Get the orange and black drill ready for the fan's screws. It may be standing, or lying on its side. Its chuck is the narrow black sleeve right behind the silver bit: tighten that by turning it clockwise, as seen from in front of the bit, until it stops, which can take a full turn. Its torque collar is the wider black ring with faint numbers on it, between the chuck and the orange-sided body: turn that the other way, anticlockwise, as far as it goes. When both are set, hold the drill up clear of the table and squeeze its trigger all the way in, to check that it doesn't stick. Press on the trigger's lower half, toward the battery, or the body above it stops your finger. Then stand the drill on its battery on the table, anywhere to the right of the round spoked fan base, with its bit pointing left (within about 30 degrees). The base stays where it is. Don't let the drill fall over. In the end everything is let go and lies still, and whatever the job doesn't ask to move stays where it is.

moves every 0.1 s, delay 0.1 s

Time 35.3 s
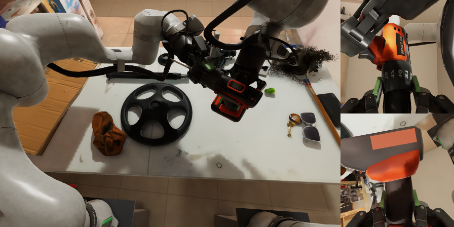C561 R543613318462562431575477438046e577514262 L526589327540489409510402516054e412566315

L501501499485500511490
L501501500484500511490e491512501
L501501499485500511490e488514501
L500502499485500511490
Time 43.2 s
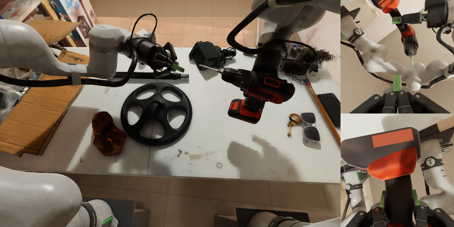C561 R568623323473552419589481458046e581525279 L508602349581496441545440566000e387556301

R515524502496492503490 L493499503
R515526500496490504490
R513523500496491503490
R509525500497493502490
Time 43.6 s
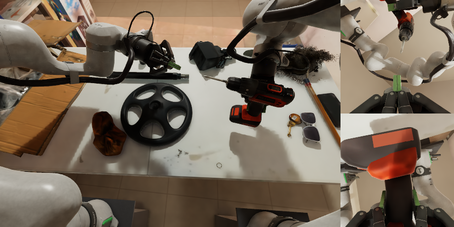C561 R573633324480547414594485470046e582533287 L505602351581496441545440566000e387556301

R507521500498495502490
R507521498498495501490
R506518498498496501490
R505512499
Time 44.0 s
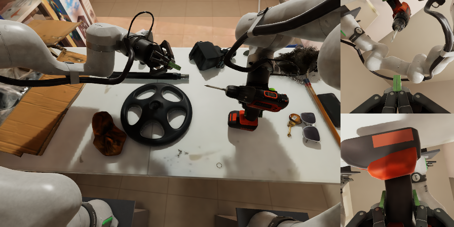C561 R575643324484545412596487476046e582539292 L505602351581496441546440566000e387556301

R504508498
R504509498
R504510497
R504505498
